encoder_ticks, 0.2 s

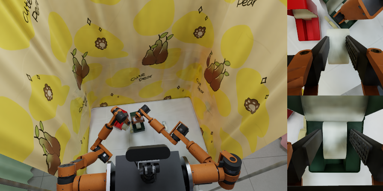R joints 154 -114 -132 -24 20 73 30, 555 48 51, 28 5 -96, 17 -99 0, 48. L joints -117 -101 135 -107 -11 121 -19, 476 135 224, 18 -12 -98, -55 -83 0, 29. Camera -137 13 1481, 57 -2 -82, -8 -100 -3
3805,753,546,1779,2274,2876,2384,48,718,903,3581,828,1925,3425,1828,29

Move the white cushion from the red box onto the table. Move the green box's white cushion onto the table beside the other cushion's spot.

3806,753,548,1774,2274,2882,2385,32,720,905,3582,832,1927,3425,1827,16
